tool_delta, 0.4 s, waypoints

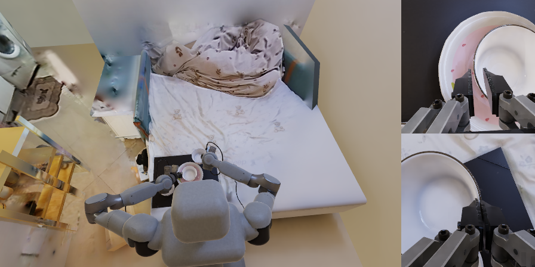R 16 1298 616, -4 90 44, 95 16 -25, 5. L -176 1350 515, 22 84 50, 98 -20 -9, 13. Camera 1455, -2 84 54, 100 2 0

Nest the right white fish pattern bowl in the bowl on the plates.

R461481475496501499495 L492483475500500500502
